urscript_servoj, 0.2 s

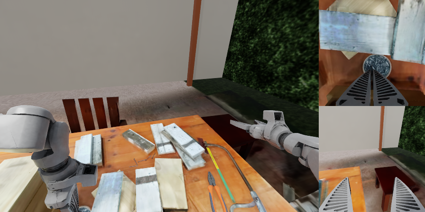R joints -78 -14 30 -130 12 -55 22, 469 -432 190, 95 0 -32, 0 -100 0, 119. L joints -80 83 175 -151 -29 75 -39, 123 332 52, -1 10 -100, -97 -23 -1, 3. Base. Camera -118 25 589, 89 0 -45, 0 -100 -1
servoj([-1.3627, -0.2485, 0.5270, -2.2612, 0.2096, -0.9669, 0.3910]) # right
rq_move(1) # right
servoj([-1.4026, 1.4443, 3.0519, -2.6394, -0.5022, 1.3008, -0.6882]) # left
rq_move(249) # left
set_base([0.000, 0.000, 0.0000])

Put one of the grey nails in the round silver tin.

rq_move(2) # right
servoj([-1.3476, 1.4592, 3.0447, -2.6256, -0.5008, 1.2962, -0.6505]) # left
rq_move(255) # left
set_base([0.000, 0.000, -0.0001])
